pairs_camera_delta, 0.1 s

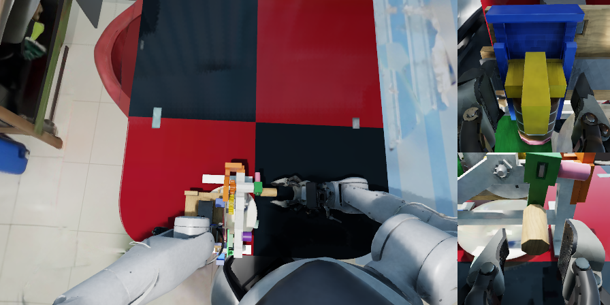R 134 120 879, -100 -4 1, 4 -97 22, 50. L -81 242 865, -1 22 98, 4 -97 22, 69. Camera 994, 0 -22 -97

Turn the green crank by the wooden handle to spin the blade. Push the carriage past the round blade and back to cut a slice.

R: position x=-3 y=+0 z=-2 rotation rx=+0.0 ry=-0.2 rz=+0.0 grip=+1 | L: position x=-1 y=-1 z=+2 rotation rx=+0.0 ry=-0.1 rz=-0.1 grip=-1
